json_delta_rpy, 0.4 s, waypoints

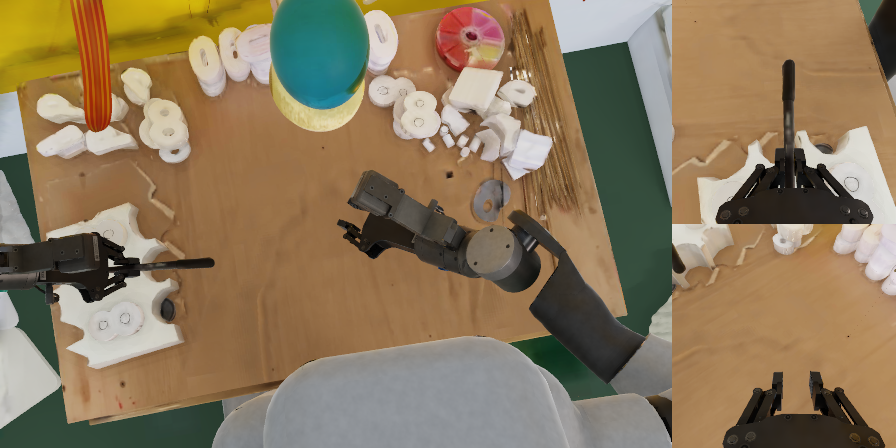R 293 -21 114, 43 60 -67, 82 -58 0, 25. L 270 282 108, -6 -74 -66, -100 8 -1, 9. Camera 108 30 1248, 15 -2 -99, -16 -99 0

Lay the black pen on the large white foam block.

{"right": {"position": {"x": 5.3, "y": -36.8, "z": -7.5}, "rotation": {"roll": 0.2, "pitch": 0.4, "yaw": -18.1}, "grip": 0.30}, "left": {"position": {"x": -10.9, "y": 65.4, "z": -2.8}, "rotation": {"roll": 0.5, "pitch": 0.4, "yaw": -0.6}, "grip": 0.00}}
